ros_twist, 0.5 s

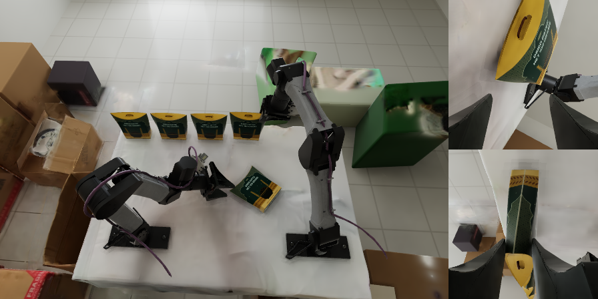R 429 -115 161, 7 10 -99, -100 7 -7, 29. L 173 9 56, 28 -85 -44, 18 -41 90, 63. Camera -197 -6 959, 51 3 -86, 5 -100 -1

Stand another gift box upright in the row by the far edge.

right_twist: {linear: {x: -0.002, y: -0.004, z: -0.002}, angular: {x: -0.03, y: 0.01, z: -0.01}}
right_gripper: {position: 0.024}
left_twist: {linear: {x: 0.000, y: 0.000, z: 0.000}, angular: {x: 0.00, y: 0.00, z: 0.00}}
left_gripper: {position: 0.064}
